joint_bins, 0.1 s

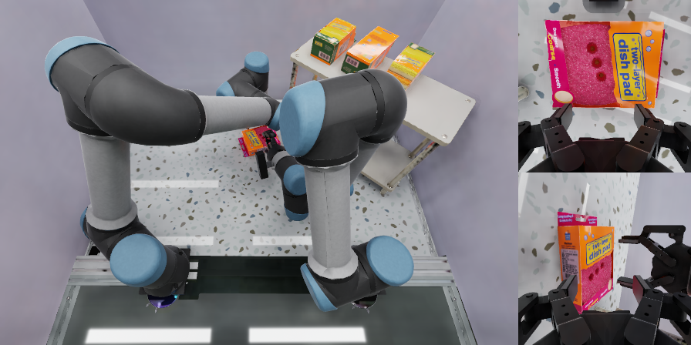R joints -162 -54 145 -241 -89 -91, 438 -18 90, 82 28 -50, 47 16 87, 63. L joints -220 -63 100 -128 -90 -239, 550 19 65, 0 0 -100, -33 95 0, 72. Camera -104 15 852, 48 0 -88, 0 -100 0

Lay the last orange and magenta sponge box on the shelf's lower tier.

128 128 128 128 128 128 190 128 128 128 127 128 128 215
